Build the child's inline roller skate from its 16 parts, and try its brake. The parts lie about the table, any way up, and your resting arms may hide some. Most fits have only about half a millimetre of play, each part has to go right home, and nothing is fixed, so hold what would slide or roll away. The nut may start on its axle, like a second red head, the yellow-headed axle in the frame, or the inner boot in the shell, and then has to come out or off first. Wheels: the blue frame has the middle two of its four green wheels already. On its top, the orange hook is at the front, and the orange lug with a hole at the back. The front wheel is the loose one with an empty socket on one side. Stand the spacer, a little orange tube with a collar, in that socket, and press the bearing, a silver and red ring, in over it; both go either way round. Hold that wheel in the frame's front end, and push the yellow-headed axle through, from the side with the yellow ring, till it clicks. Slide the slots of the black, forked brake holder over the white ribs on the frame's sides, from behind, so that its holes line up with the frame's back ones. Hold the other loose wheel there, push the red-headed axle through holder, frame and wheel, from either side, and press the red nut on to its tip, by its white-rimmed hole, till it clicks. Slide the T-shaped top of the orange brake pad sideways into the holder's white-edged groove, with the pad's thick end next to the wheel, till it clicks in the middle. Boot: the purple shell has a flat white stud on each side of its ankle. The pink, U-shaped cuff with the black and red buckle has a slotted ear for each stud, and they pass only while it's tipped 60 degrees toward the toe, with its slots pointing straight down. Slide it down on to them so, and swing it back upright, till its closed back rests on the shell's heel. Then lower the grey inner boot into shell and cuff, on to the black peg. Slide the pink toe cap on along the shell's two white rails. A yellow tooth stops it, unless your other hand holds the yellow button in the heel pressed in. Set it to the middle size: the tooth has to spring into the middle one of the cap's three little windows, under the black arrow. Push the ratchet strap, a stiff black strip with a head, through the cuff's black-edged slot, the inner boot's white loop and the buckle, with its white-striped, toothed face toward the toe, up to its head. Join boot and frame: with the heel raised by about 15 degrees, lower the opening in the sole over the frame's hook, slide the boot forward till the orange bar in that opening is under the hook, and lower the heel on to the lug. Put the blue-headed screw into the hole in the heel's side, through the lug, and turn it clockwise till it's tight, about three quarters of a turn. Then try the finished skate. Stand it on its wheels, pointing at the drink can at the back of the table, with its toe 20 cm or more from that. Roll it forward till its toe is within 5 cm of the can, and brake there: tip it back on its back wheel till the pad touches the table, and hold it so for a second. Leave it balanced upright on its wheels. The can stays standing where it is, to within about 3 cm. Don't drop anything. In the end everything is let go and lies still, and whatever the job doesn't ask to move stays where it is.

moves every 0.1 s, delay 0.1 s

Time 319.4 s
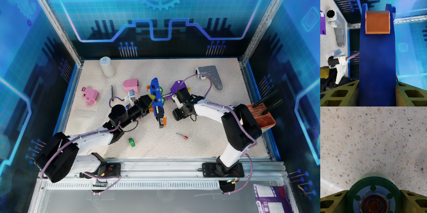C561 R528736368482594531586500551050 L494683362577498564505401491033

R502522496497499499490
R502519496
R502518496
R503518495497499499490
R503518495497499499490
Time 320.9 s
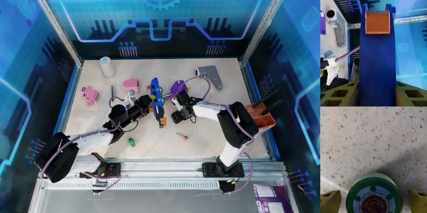C561 R528741367482594528585500552069 L494683362577498564505401491033

R502492497
R503483495
R504473493
R505463492
R503458494
R502458497
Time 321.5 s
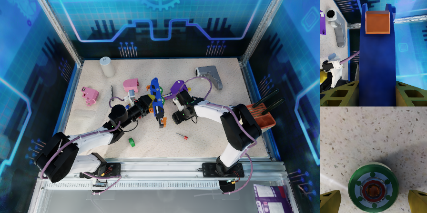C561 R530738365483595527585500552069 L494683362577498564505401491033

R500468499
R500478498
R500484498
R499484500
R498484501
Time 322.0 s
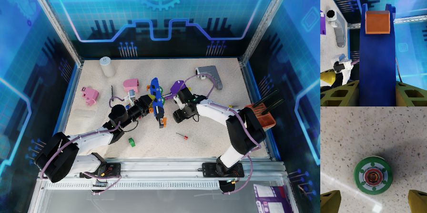C561 R530732364484595527585500552069 L494683362577498564505401491033

R498483502
R497485503
R498489503
R499495501
hold
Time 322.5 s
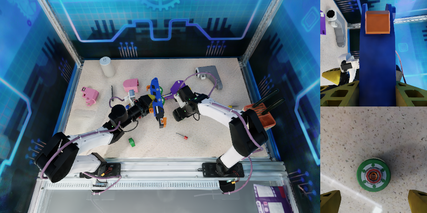C561 R530728365482594528585500552069 L494683362577498564505401491033

hold
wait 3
R500500500504500502500
R501500499507500504500
R502500497511500506500
R503503495513500507500
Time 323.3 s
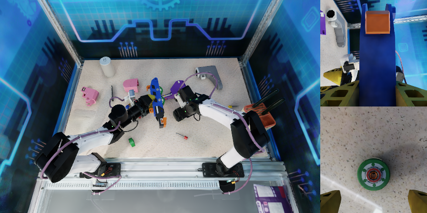C561 R530727364481593531585501552069 L494683362577498564505401491033

R502505497514500507500
R501504500514501507500
R499502503514501507500
R498501503513501506500
R497501504510500504500
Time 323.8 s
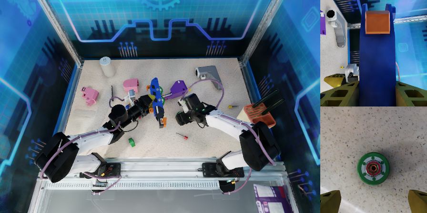C561 R532728362473586542585501552069 L494683362577498564505401491033

R498501504507501502500
R499502504505501501500
R500504502503501500500
R501505501
R501505501
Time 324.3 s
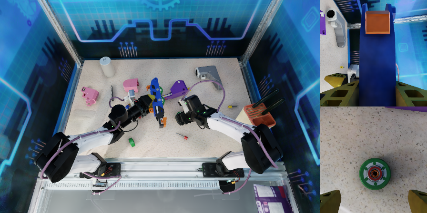C561 R531727362470583547585501553069 L494683362577498564505401491033

R502505501
R502503501
R501502501
hold
hold
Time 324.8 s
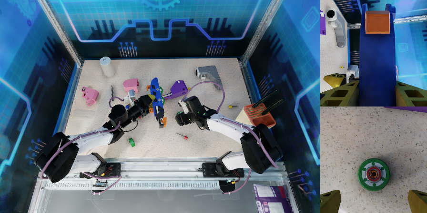C561 R531727363471582548585500552069 L494683362577498564505401491033

hold
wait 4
R498510502
R496519505
R495525508
R494525509
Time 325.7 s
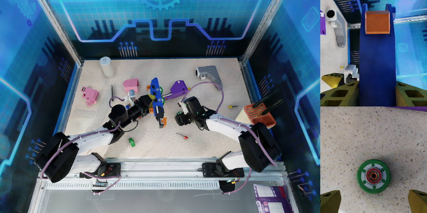C561 R531730363471583548586500552069 L495683362577498564505401491033

R494516509
R494510510
R495509510
R496510508
R497510506
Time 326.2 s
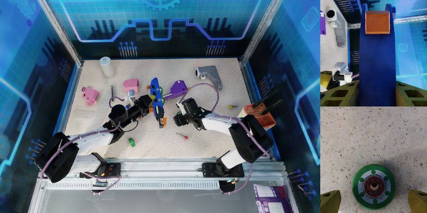C561 R529736366471583548586500552069 L495683362577498564505401491033

R497509506
R497509506
R497511507
R498508506
R498505505
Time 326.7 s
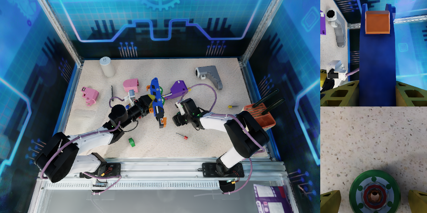C561 R528740367471583548586500552069 L495683362577498564505401491033

R498502504
R499502504
R499502503
R500503503
R500502503
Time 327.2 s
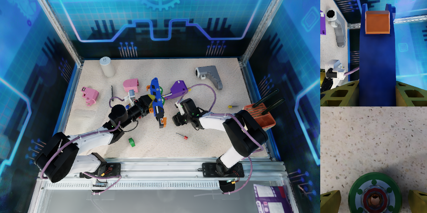C561 R528740367471582548586500552069 L495683362577498564505401491033

R499500503
R498498503
R498497503
R498497503
R498497503
R498497503
R498498502
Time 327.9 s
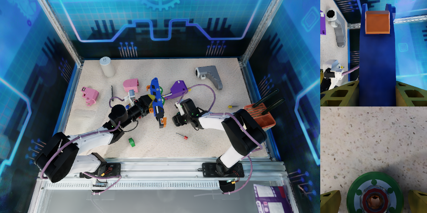C561 R528741368471583548586500552069 L495683362577498564505401491033

R499499501
hold
hold
R499500500500499500467
R499500500500500500467
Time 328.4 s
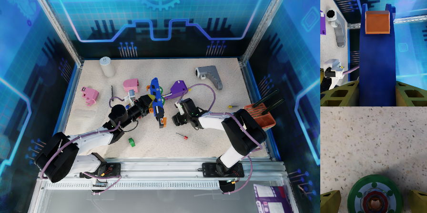C561 R527741368471583548586500552063 L495683362577498564505401491033

R500492500500500500481
R500484499500500500488
R500477499500500500488
R501473497500500500488
R502477497
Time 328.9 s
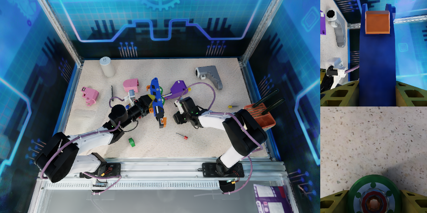C561 R527738369471583548585500552050 L495683362577498564505401491033

R503485496
R504494494
R504496494
R503494496
R503494497
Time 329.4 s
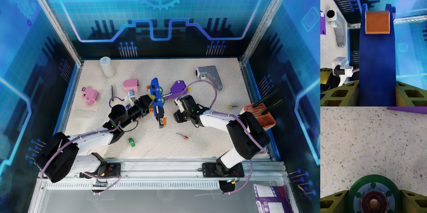C561 R527735369471583548585500552050 L495683362577498564505401491033

R501495498
R501498499
hold
hold
hold
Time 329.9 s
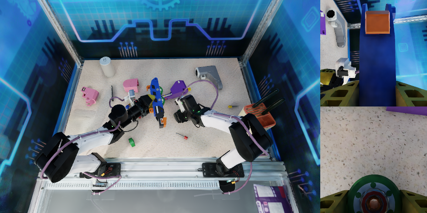C561 R528733368471583548585500552050 L495683362577498564505401491033

hold
R500504500
R501507500
R501507500
R501506499
R500511499
R501515500
R501517499
R501520498
R502522498
R501522498
R501522498
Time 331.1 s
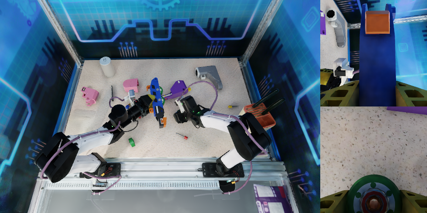C561 R527735368470582549585500552050 L495683362577498564505401491033

R501522498
R502519498
R502516498
R502513498
R502513498
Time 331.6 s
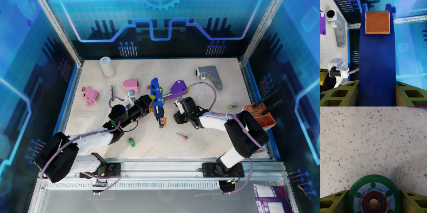C561 R527737369470582549585500552050 L495683362577498564505401491033

R502514497
R503514497
R503512497
R502506498
hold
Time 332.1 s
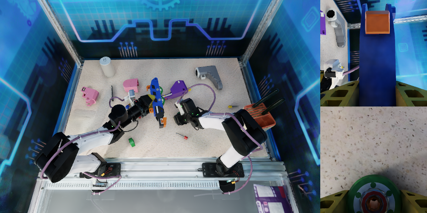C561 R528740368471583548585500552050 L495683362577498564505401491033

hold
R501501500500500500522
R501501499499500500522
R500501499499500500516
R501501498
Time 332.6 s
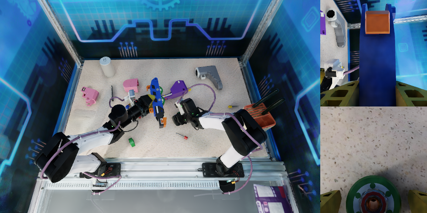C561 R528740368471582549586500552069 L495683362577498564505401491033

R503494494
R505486490
R507477487
R507469486
R507469486
R506473487
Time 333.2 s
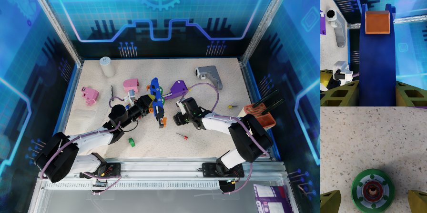C561 R529734366470581550586500552069 L495683362577498564505401491033

R504480491
R501484495
R498486499
R497485501
R496484503
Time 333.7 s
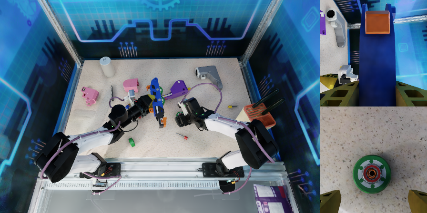C561 R531733363472584547586499552069 L495683362577498564505401491033

R496484503502500502500
R496485503503500502500
R498491502
R500497500
hold
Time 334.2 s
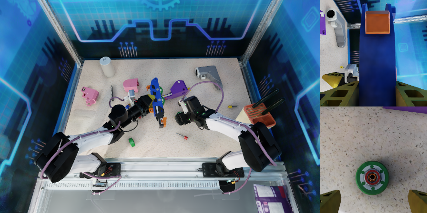C561 R531729364471582549586499552069 L495683362577498564505401491033

hold
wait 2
R500500499503500502500
R501500498506500504500
R502500496510500506500
R503504493511500507500
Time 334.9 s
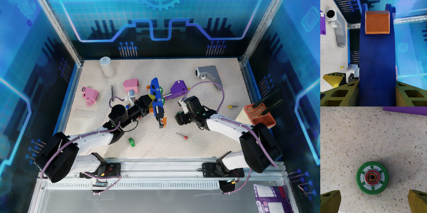C561 R531728364470581551586500552069 L495683362577498564505401491033

R503505494511500506500
R500502497511499506500
R498500500509499505500
R498499501507499503500
R498500501504500502500
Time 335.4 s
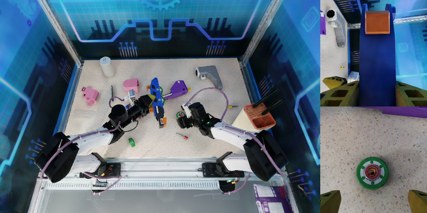C561 R532728362464573558586500552069 L495683362577498564505401491033

R499503499503500501500
R500504498
R500504498
R501504498
R501502499
